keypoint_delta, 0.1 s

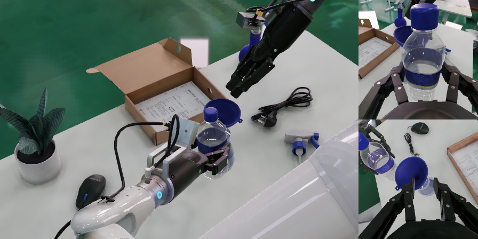R 127 826 908, -63 69 -36, -19 32 93, 36. L 75 861 766, 50 35 79, 86 -14 -48, 65. Camera 1050, 0 72 70, 100 0 0

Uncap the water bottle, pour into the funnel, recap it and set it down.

R503473480542521480514520519 L532495505487517487564507459
